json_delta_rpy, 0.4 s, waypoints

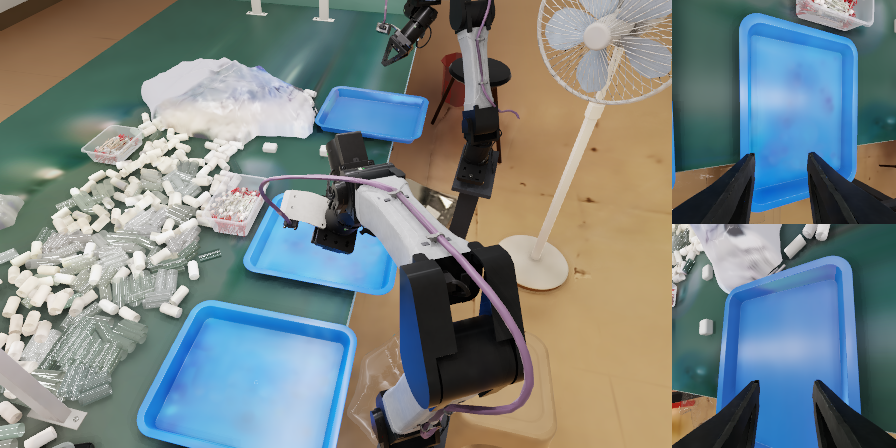R 338 -651 150, 53 47 -71, 10 -87 -49, 36. L 230 139 184, 46 -30 -84, 13 -91 40, 35. Camera 21 632 750, 25 -66 -71, -94 -35 0

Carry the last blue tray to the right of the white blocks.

{"right": {"position": {"x": 0.1, "y": 0.1, "z": -3.4}, "rotation": {"roll": 0.2, "pitch": -0.3, "yaw": -0.2}}, "left": {"position": {"x": 0.1, "y": 0.1, "z": 0.0}, "rotation": {"roll": 0.1, "pitch": -0.9, "yaw": 0.0}, "grip": 0.40}}
